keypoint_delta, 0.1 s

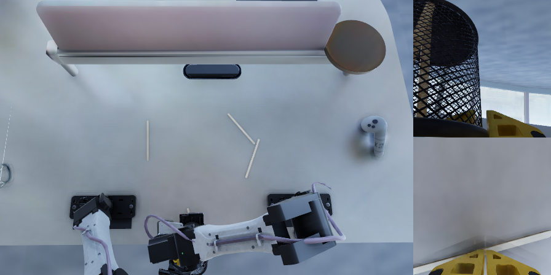R -31 832 -61, -2 99 14, -3 -14 99, 0. L -64 919 -164, 22 71 67, -97 11 19, 7. Camera 846, 1 97 26, 100 -1 0

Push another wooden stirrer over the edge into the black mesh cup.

R508508464510501489513503490 L500500500507499499493501501
